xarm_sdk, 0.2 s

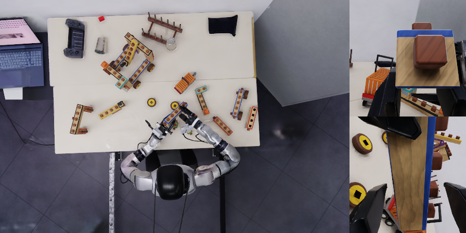R 330 -63 156, 69 70 -20, 43 -17 89, 62. L 294 -13 172, 71 -61 34, -69 -69 20, 31. Camera 240 -24 1505, 5 -1 -100, -9 -100 0
right.set_servo_cartesian([329.6, -62.7, 155.6, 102.5, -24.7, 130.1])
right.set_gripper_position(641)
left.set_servo_cartesian([294.3, -13.4, 172.0, 30.6, -66.8, 106.6])
left.set_gripper_position(321)

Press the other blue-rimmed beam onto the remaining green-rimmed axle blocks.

right.set_servo_cartesian([326.0, -66.8, 155.7, 102.5, -24.6, 129.8])
right.set_gripper_position(642)
left.set_gripper_position(0)
